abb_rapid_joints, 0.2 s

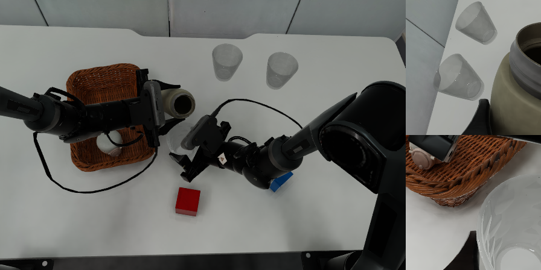R joints 40 118 -35 -8 -45 -5, 294 -11 62, 50 66 -56, 80 -60 1, 79. L joints -24 117 -46 49 -52 23, 356 10 139, 45 -82 -35, -75 -14 -64, 66. Camera -18 3 701, 46 -8 -88, -3 -100 7
T_ROB_R: MoveAbsJ [40.4,118.2,-35.0,-8.4,-45.1,-5.1], vmax, fine, tool0;
T_ROB_R: g_MoveTo 78.7;
T_ROB_L: MoveAbsJ [-23.8,116.9,-45.7,49.0,-51.8,23.4], vmax, fine, tool0;
T_ROB_L: g_MoveTo 65.7;

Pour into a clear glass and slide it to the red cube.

T_ROB_R: g_MoveTo 38.2;
T_ROB_L: MoveAbsJ [-24.2,116.4,-45.3,49.1,-50.5,28.2], vmax, fine, tool0;
T_ROB_L: g_MoveTo 24.8;
